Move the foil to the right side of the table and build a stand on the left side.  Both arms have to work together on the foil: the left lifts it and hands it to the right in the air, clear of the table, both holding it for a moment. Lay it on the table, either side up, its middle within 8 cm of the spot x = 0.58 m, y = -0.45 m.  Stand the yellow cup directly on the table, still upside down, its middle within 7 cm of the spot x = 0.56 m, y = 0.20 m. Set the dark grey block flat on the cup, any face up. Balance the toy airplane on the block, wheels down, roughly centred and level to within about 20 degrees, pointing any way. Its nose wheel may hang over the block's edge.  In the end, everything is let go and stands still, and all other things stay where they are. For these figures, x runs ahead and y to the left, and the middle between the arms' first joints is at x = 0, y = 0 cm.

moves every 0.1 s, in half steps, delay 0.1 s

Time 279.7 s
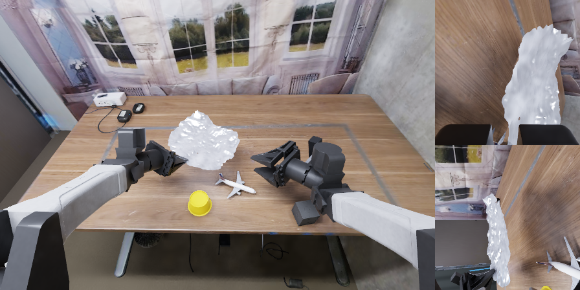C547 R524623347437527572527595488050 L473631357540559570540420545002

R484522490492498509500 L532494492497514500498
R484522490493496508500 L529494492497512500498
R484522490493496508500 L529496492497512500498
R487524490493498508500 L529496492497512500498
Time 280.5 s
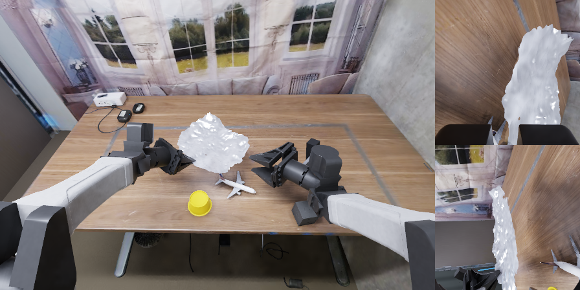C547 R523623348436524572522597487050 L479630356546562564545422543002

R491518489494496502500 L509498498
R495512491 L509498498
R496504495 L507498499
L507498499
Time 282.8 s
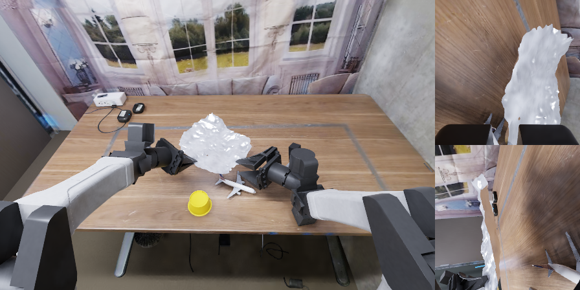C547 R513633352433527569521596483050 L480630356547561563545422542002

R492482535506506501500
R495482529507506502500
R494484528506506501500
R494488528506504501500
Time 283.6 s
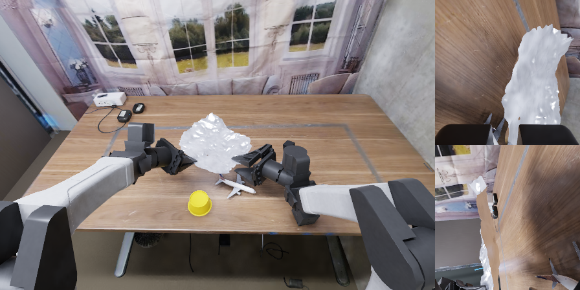C547 R511634355434527570521596483050 L480630356547561563545421542002

R502480519506504501460
R502482519504504502463
R502482516504504502485
R504490512 L502496499
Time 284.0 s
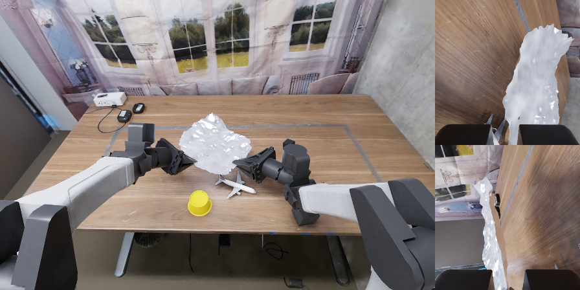C547 R510632356434525570520597485003 L480630356547561563546422542002

R505494509
R503496508
R502496506
R504498505
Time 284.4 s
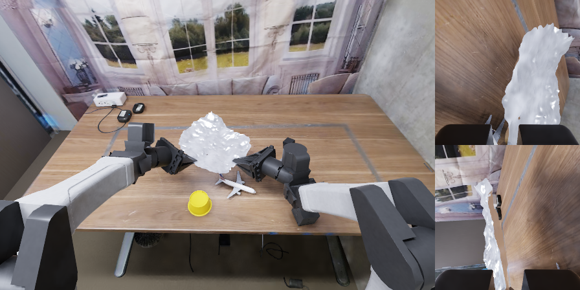C547 R510631357434525571520597485003 L480630356547561564546421542002

R502498503 L502500496
L502500496
L502500496
L502500496
L502500496
hold
L500500497
hold
L499500496
L500500497
hold
L500500497498500501538
L500500497500500500538
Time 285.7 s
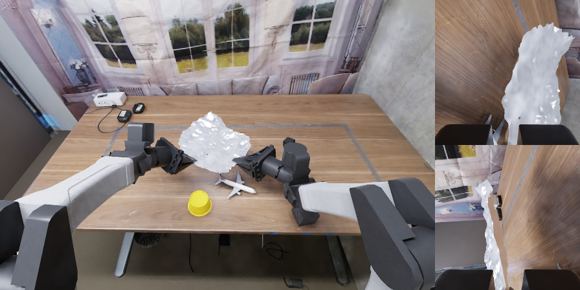C547 R510631358434524571520597485003 L480630356547561563545422542008

L500500497500500500532
R499502496 L500496503503500500510
R498504494 L498494504
R498504494 L498494504
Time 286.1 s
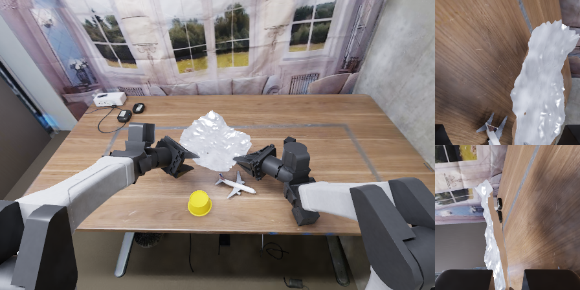C547 R511631358435524572520597485003 L480631355547563562545422544041

R498502494 L499494506
R499504496 L500496503
R528508496499502498498 L487480487
R556510499499508498498 L474464470
R581516503497512500498 L464456452506506508500
R594514500499514498498 L463462437507510515500
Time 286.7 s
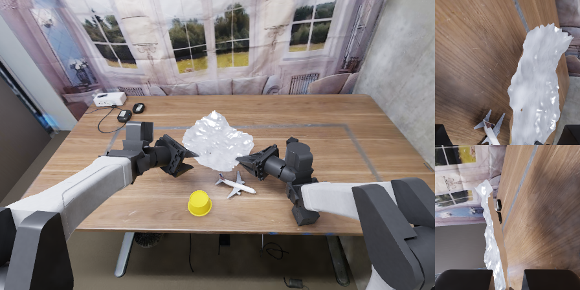C547 R515632359437525573519597483003 L480626353548561563546421541041

R590506498502512499498 L471496441505518526500
R584498497503510498498 L485528446502524534500
R582492497506510498498 L494552454501528540500
R582490497508510497498 L493556459502530544500
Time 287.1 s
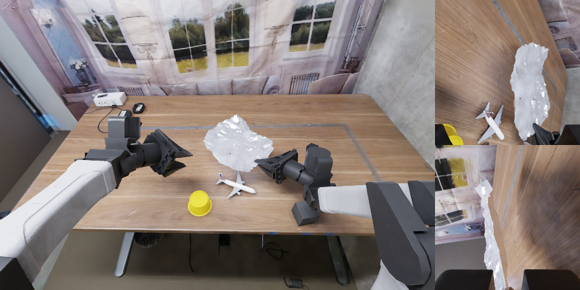C547 R531636361444528578517596477003 L476619347547560565556423530041

R582494494508510497498 L496550460506530546500
R582494494506508495498 L496542462510530545500
R582494494506508495498 L493536465513530546533
R582496497505508496498 L490534465513530546533
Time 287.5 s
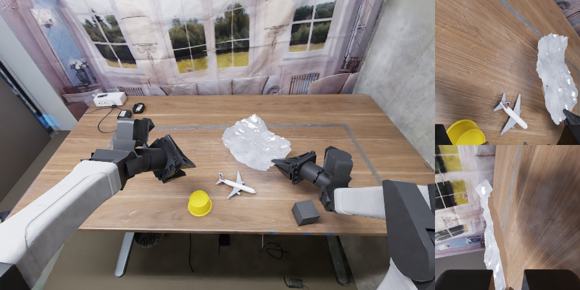C547 R545637361450529582516596476003 L478624342545566560574435516047

R580500495503510498498 L488538466512530547521
R580504495502510496498 L488542466510528548500
R580508498500510497498 L487544464510528548500
R581512500500510497498 L487542464510528548500
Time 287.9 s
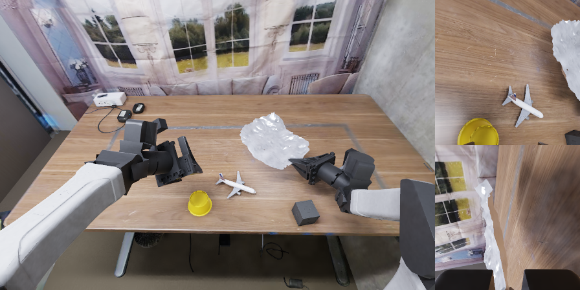C547 R562637362458527587514596476003 L479626337541570559588452496074

R581516503498510497498 L486540466512528547500
R584516503498510497498 L487538467513528549500
R582514504498510497498 L484538467513528549500
R585514504498510497498 L485538468513528549500
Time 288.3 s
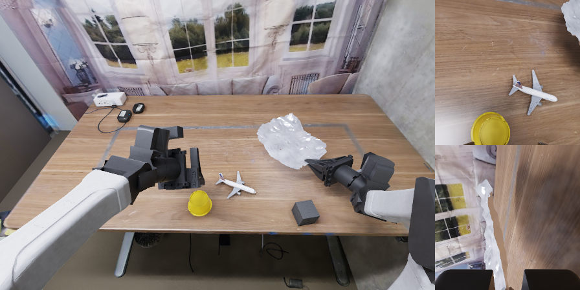C547 R574638363465528589513596475003 L480628333537572558593469480074

R584516503496510498498 L483542472513528549500
R584516503496510498498 L486546476513528549500
R582518501496510498498 L489564493510520538500
R581518503496510498498 L493576513508512529500
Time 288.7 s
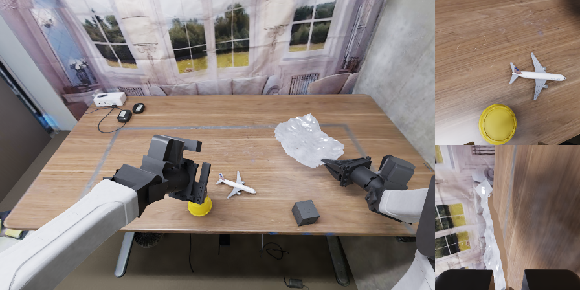C547 R591640364473529592511596473003 L482633327532576557592491461074

R581518503496510498498 L490560520506504518500
R584518503497510500498 L492544522504502512500
R584518503497510500498 L492526516503500508500
R584520503497510500498 L494518512502500506500
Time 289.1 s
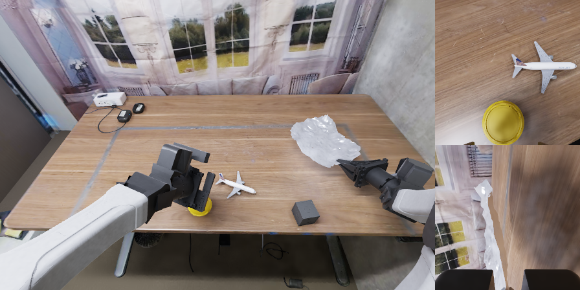C547 R603642365479529593509596472003 L481638328529576558591497458074

R574532500496508498498 L495520509502498506500
R561540500 L492522506499498506500
R543540499 L494522505
R527542499 L496518501
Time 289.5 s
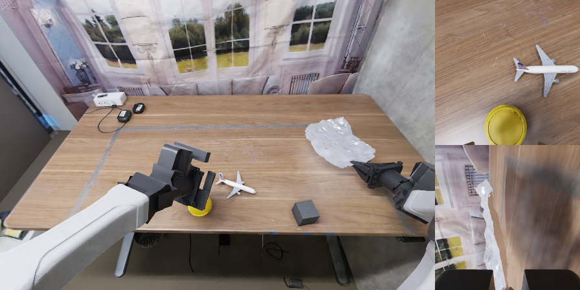C547 R616646366485530594508595471003 L481639330528575559591499458074

R519536498 L497510500
R517532499
R517528499
R516522500
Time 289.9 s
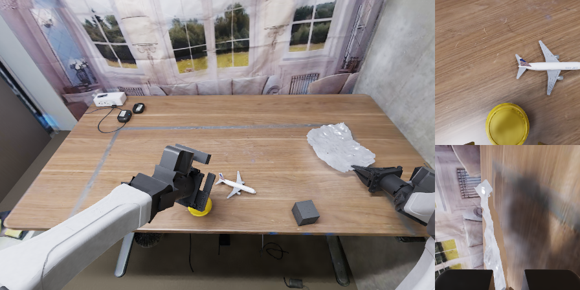C547 R619652366484532593507595469003 L480641330527576559591500459074

R513514500
R510512500
R508512501
R508516501
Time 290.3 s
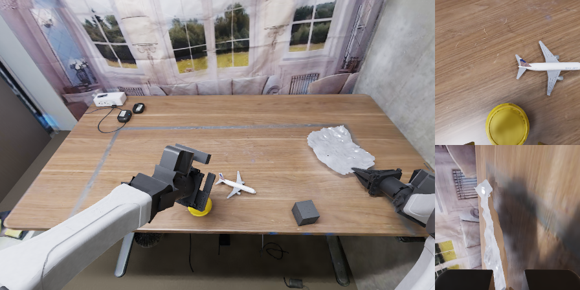C547 R620655365483533593506595468003 L480641330527576559591500459074

R507514502
R507508502503500495498
R507502502503500495498
R507500502503500495498
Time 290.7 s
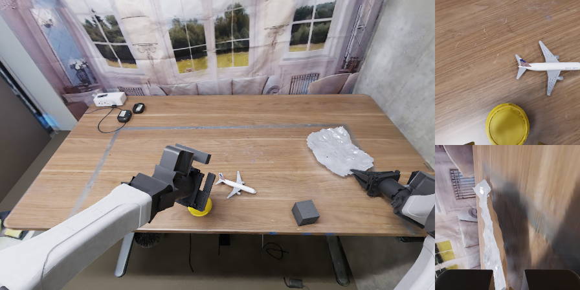C547 R620657365483533593506595468003 L480641330527576559591500459074

R507500502503500495498
R507500502503500495498
R506500501
R506500501
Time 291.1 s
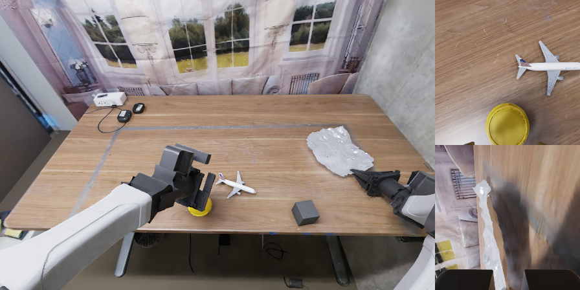C547 R620657366483532593507595469003 L480641330527576559591500459074

R504500499
hold
hold
hold
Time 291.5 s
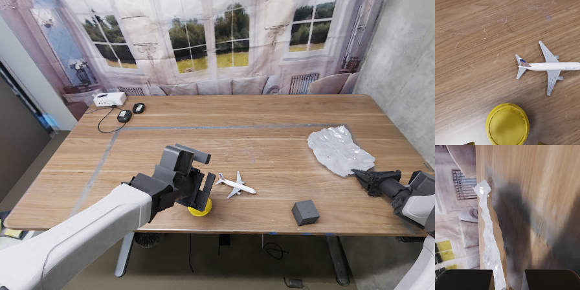C547 R621657365484531594508595470003 L480641330527576559591500459074

hold
R500500500500500500521 L505522509
R498500501500500500521 L510544520
R502494483498500501519 L515558526
R504490463 L517562528
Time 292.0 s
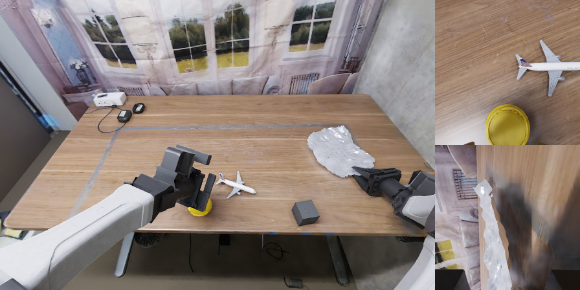C547 R621656366484531594509595470025 L481644331526577558591500459074

R508486445 L518546529
R505478435 L518530532508500497500
R501462440 L518520529508500497500
R494450454 L514516524508500497500
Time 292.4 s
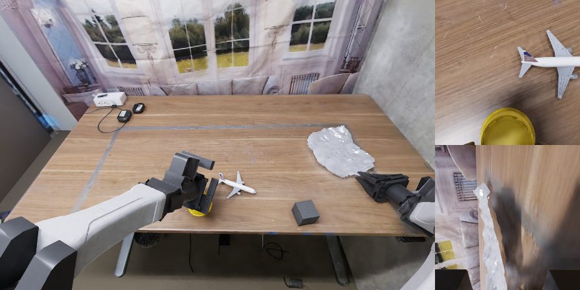C547 R624656359485531594508595469022 L482653333526578557591500459074

R488446469 L511512517
R484448477 L510508513
R484460480 L507506509
R484470480497498505500 L508506507
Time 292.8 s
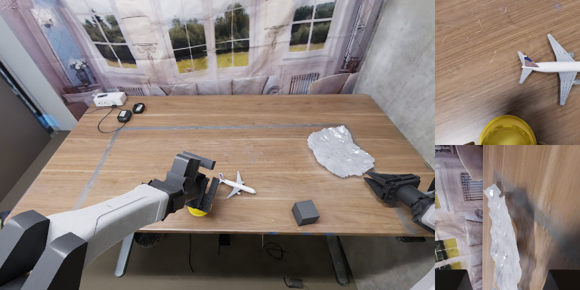C547 R625649355485530594510595471022 L483654335527577559591500459074

R485474481497498505500 L507506505
R486472483497498505500 L505506503
R488470484 L504506502
R488466484 L504506502
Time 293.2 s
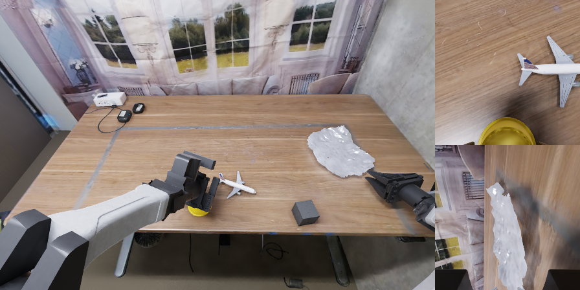C547 R625647354485531594509595470022 L483654336527576559591500459074

R489470486
R489476489
R489482489
R490484490
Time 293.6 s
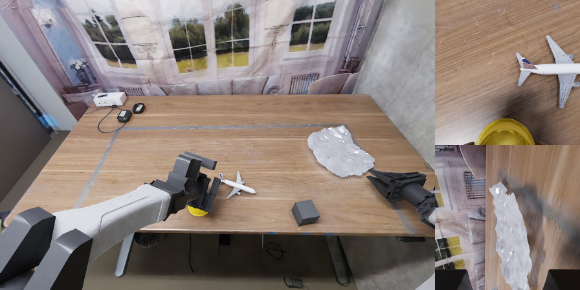C547 R625645354484531594509595470022 L484655336527576559591500458074

R490484490
R490484490
R491484492
R492492493
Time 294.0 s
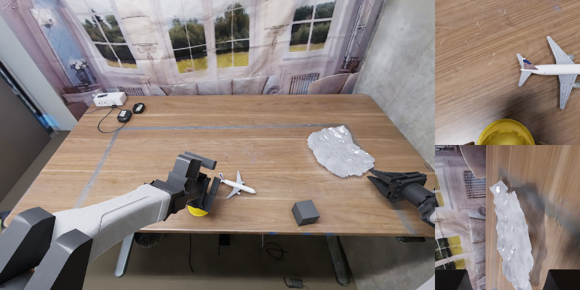C547 R624644353484531594509595470022 L484655336527576559591500459074

R495500497
R496506498
R499506498
hold
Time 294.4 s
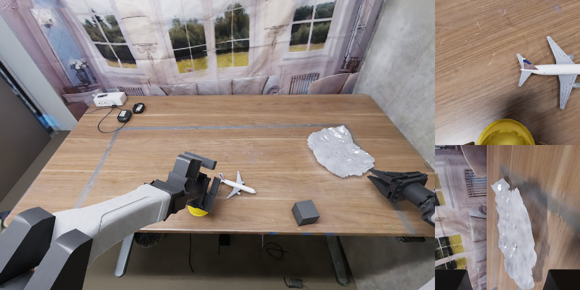C547 R623643352484531594508595470022 L484655336527576559591500459074

hold
hold
L499500498498500501460
L499500498498500501460
L499500498498500501460
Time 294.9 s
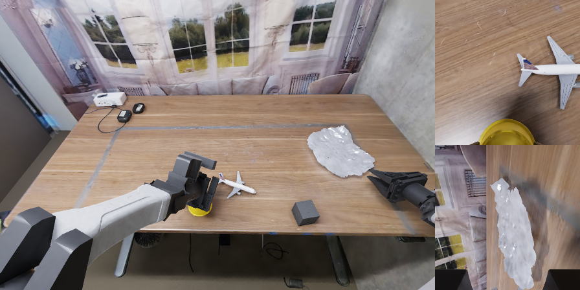C547 R623643352483531593508595470022 L484655336527576559591500459061

L499500498498500501460
L499500498500500500460
L500500500500500500460
hold
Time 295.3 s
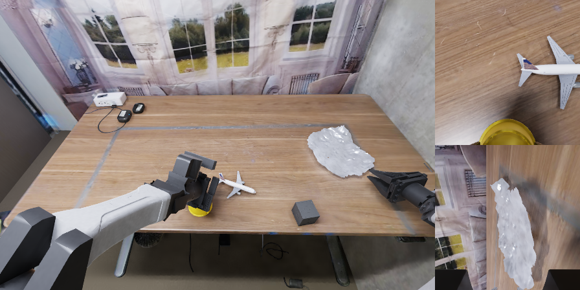C547 R623643352483531593508595470022 L484655336527576559591500459061

hold
L497472502
L497444505
L486430524500494500490
L477418549503490498490
L468432569506484498490
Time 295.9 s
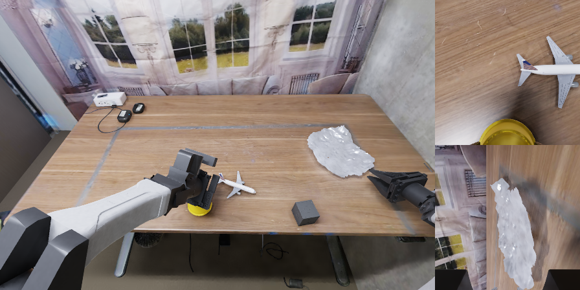C547 R623643352483531593508595470022 L484651337525578557591500459061

L455458579504478499490
L451488577500476500490
L452506571496476501490
L451504574497476500490
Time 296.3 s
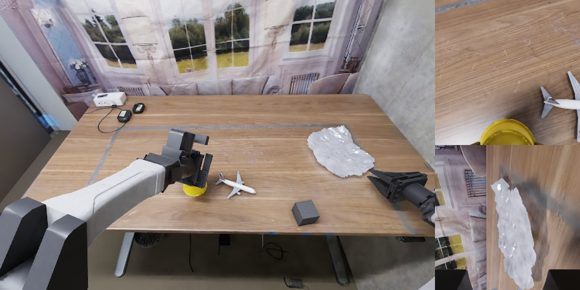C547 R623643352483531593508595470022 L478645349520576562595500469061

L453492583502476499490
L454486587504478499490
L454486587506480498490
L454494584503484498490
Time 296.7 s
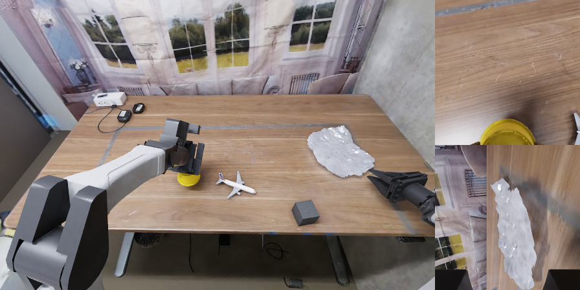C547 R623643352484531594508595470022 L472646361513577563598500480061

L455500581502488499490
L457504577502494499490
L461504567
L468502553
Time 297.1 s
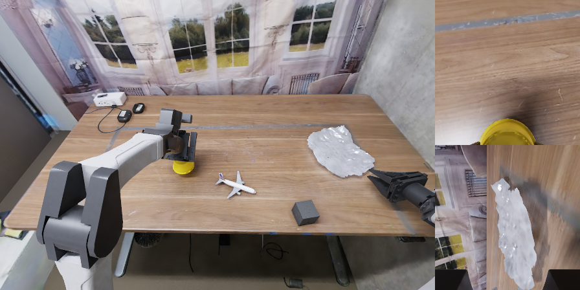C547 R623643352484531594508595470022 L465648374508577564599500487061

L478508540
L488512530
L493514521
L495514517
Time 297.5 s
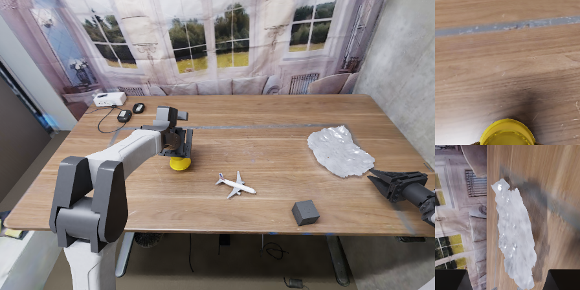C547 R623643352484531594508595470022 L461651379507577563599501488061

L494508518
L495504519507502499490
L495504519507502499490
L495510517507502499490
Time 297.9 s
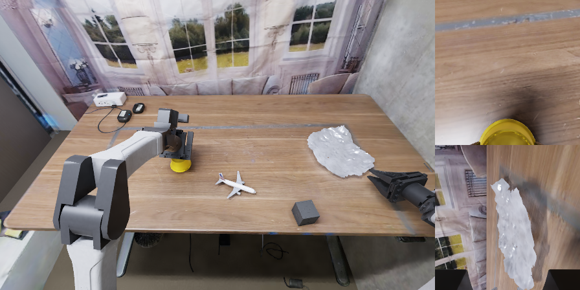C547 R623643352484531594508595470022 L462653379508578562599500487061

L494516515
L494516512
L493512511
L493508511
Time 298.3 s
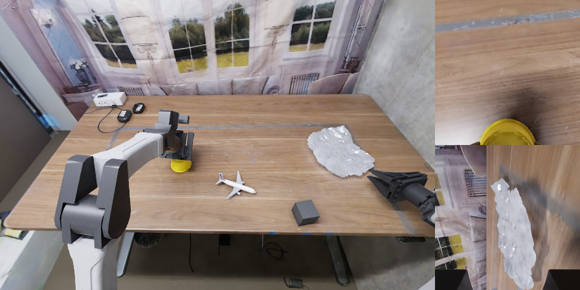C547 R623643352484531594508595470022 L462655380508577563599501487061

L493506511
L495506509
L493506508
L493506508
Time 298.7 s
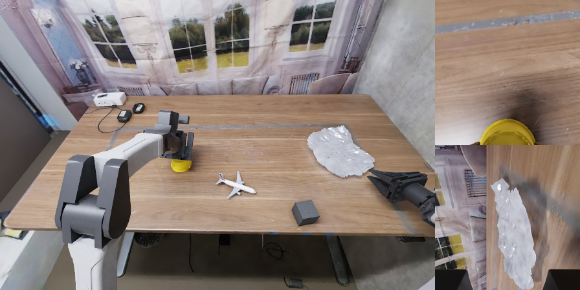C547 R623643352484531594508595470022 L462655381508577564599501487061

L494504505
L497504502
L499504498
L500504497
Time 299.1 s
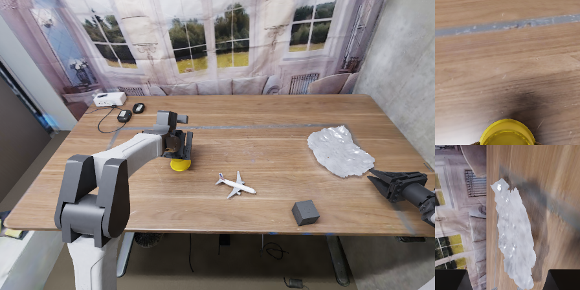C547 R623643352484531594508595470022 L461655382509576565599500486061

L500504497
L500504497
L500504497
L500504497
L500504497
L500504497
L500504497
L500504497497500500514
L500504497497500500514
L500504497497500500514
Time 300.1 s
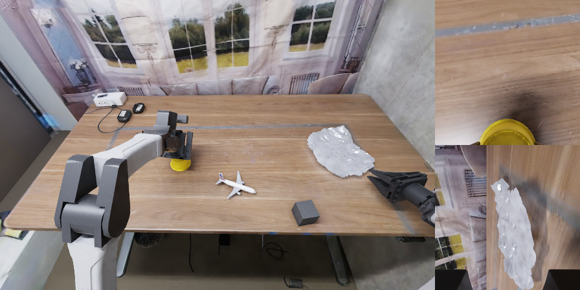C547 R623643352484531594508595470022 L461655382509576565599500486067

hold
L500488500
L500482503
L501482504
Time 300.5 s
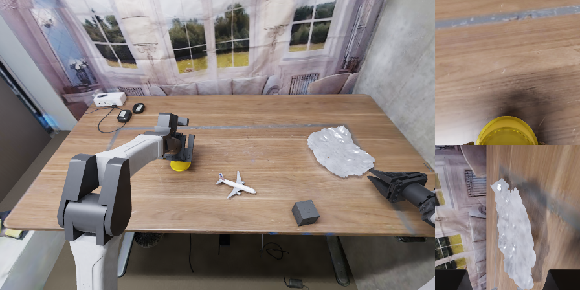C547 R623643352484531594508595470022 L461658381509577563599500486074

L500454500
L499426496
L505402491506502498500
L514378489509504498500
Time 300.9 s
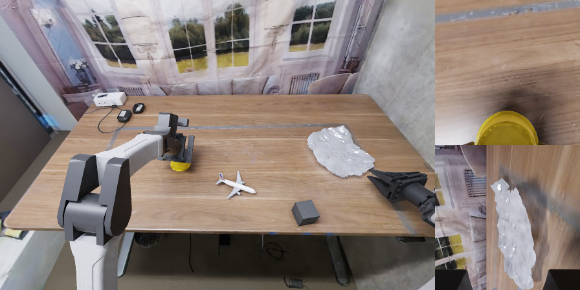C547 R623643352484531594508595470022 L461657379508580560599500486074

L540386479512514499500
L563408471512522499500
L582440458509530498500
L594466449503536498500
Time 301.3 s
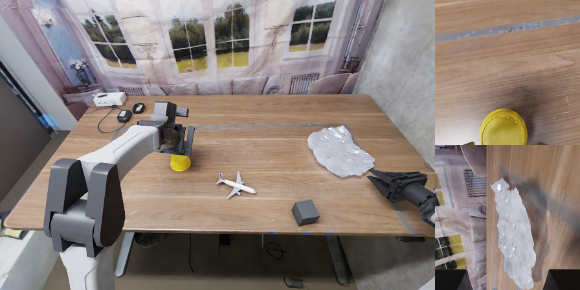C547 R623643352484531594508595470022 L464644377511577563598501482074

L594482444502536499500
L586480448502534499500
L583472450504534499500
L585462453508534497500
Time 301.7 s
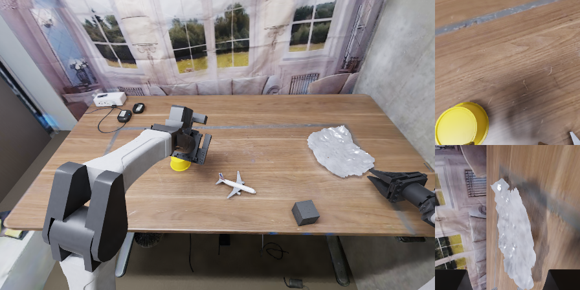C547 R623643352484531594508595470022 L478645368521579558594501465074

L585460453508534497500
L587462452508534497500
L586464450506534498500
L583468447505534496500
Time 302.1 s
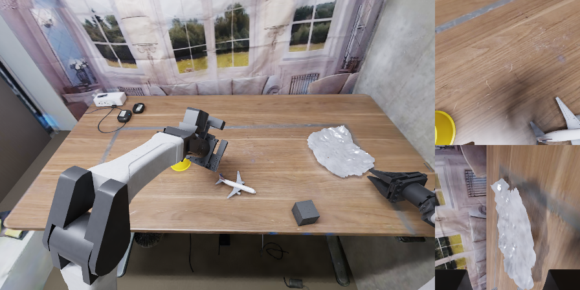C547 R623643352484531594508595470022 L492642361532578554585501448074

L582470446503534498500
L582470446505534496500
L582470446505534496500
L583466447505534496500
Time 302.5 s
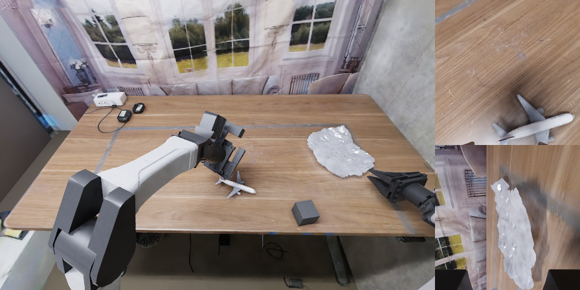C547 R623643352484531594508595470022 L504641354540578548577500436074

L583464447505534496500
L583460450505534496500
L587456455506534495500
L588458456508534494500
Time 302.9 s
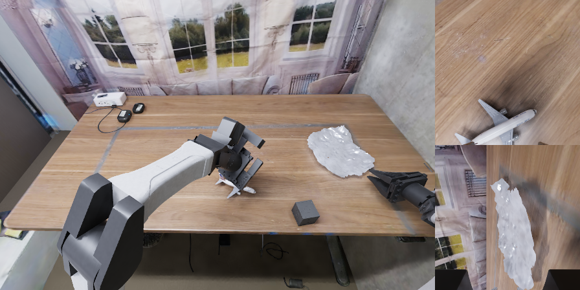C547 R623643352484531594508595470022 L516640346547579540565500424074

L587468455506534495500
L584478452502534496500
L584484452499534498500
L585490453499534498500
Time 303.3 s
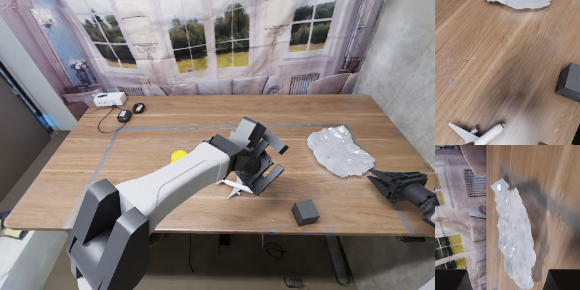C547 R623643352484531594508595470022 L529635339555576534551501414074

L586496450498534501500
L583498447498534501500
L582496446498534501500
L580496447498534501500
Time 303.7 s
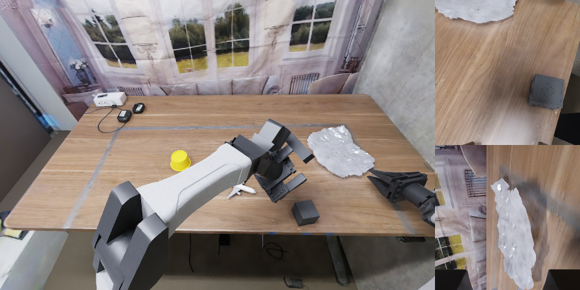C547 R623643352484531594508595470022 L542634332560576524536501407074

L554496462498524501500
L550502466498522501500
L544508468498520501500
L549510472498520501500
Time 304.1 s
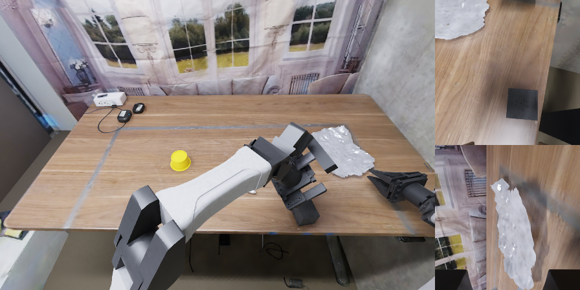C547 R623643352484531594508595470022 L551633326562576516524501403074

L540510476497514500500
L532516480497512500500
L524520486499508498500
L523520494
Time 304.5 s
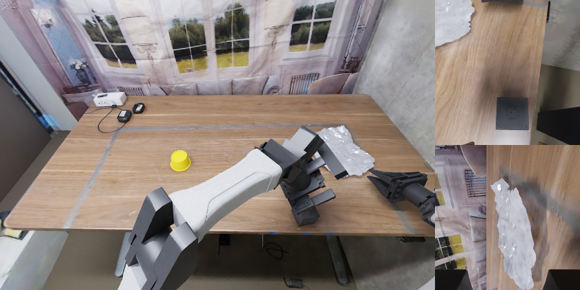C547 R623643352484531594508595470022 L556635323563577512518500402074

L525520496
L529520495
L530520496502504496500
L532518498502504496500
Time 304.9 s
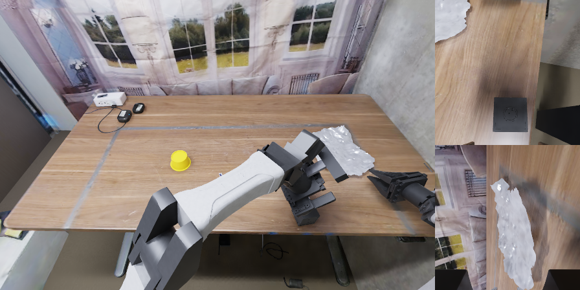C547 R623643352484531594508595470022 L557637323562578510517500401074

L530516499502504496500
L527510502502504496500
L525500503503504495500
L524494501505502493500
